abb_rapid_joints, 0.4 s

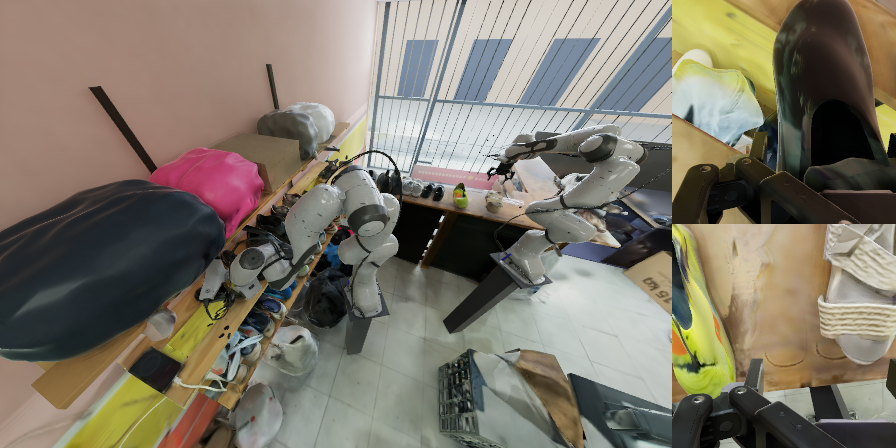R joints -79 18 60 -116 -19 124 -151, 539 -693 216, 0 0 -100, -64 -77 0, 89. L joints 3 -12 89 -141 -33 173 -145, -20 1072 225, 22 55 -80, 97 -6 23, 88. Camera -481 698 968, 72 -13 -69, -18 -98 0
T_ROB_R: MoveAbsJ [-78.9,18.2,60.3,-115.9,-18.7,123.7,-150.7], vmax, fine, tool0;
T_ROB_R: g_MoveTo 88.8;
T_ROB_L: MoveAbsJ [2.8,-11.6,88.7,-141.2,-33.2,173.1,-145.0], vmax, fine, tool0;
T_ROB_L: g_MoveTo 88.0;

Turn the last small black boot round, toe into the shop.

T_ROB_L: MoveAbsJ [2.8,-11.6,88.7,-141.2,-33.2,173.1,-144.6], vmax, fine, tool0;
T_ROB_L: g_MoveTo 48.1;
